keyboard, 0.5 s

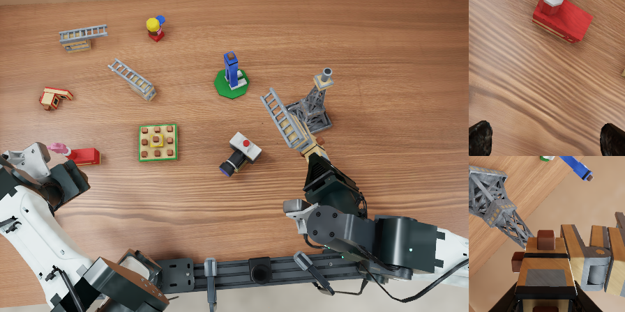R 155 673 203, -20 39 90, -69 -71 16, 31. L -355 744 172, -3 94 33, 84 -16 52, 64. Camera 883, -1 95 31, 100 1 0

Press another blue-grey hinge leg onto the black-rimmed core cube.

R> x16 L> a56 f17 s10 k3 q1 j2 x1
